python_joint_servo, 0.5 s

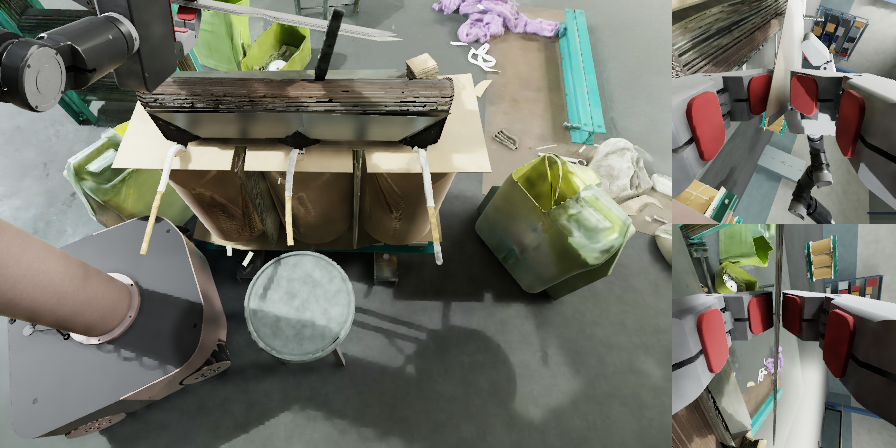R joints -67 117 -143 52 24 -21 77, 526 207 805, 39 84 -39, 34 26 90, 11. L joints -51 -15 121 -104 -19 -44 -117, 411 270 818, 53 -81 -26, 36 -7 93, 10. Camera 502 -482 1174, 16 42 -89, 90 -42 -3
right.servo_j([-1.164, 2.040, -2.490, 0.906, 0.427, -0.364, 1.346])
right.gripper.move(0.011)
left.servo_j([-0.897, -0.258, 2.118, -1.814, -0.333, -0.770, -2.046])
left.gripper.move(0.010)

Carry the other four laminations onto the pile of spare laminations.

right.servo_j([-1.119, 2.004, -2.552, 0.820, 0.584, -0.305, 1.411])
right.gripper.move(0.010)
left.servo_j([-0.955, -0.269, 2.193, -1.842, -0.360, -0.716, -2.154])
